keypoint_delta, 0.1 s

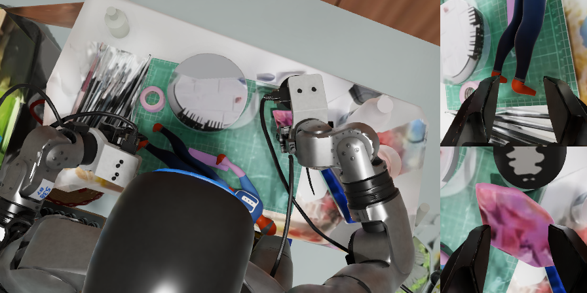R 125 862 173, -3 94 34, 99 0 11, 45. L -134 875 143, 60 79 11, -36 39 -85, 38. Camera 942, 0 99 17, 100 0 0

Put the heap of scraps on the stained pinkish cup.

R523500486504500498489500500 L500500500502498503499502496
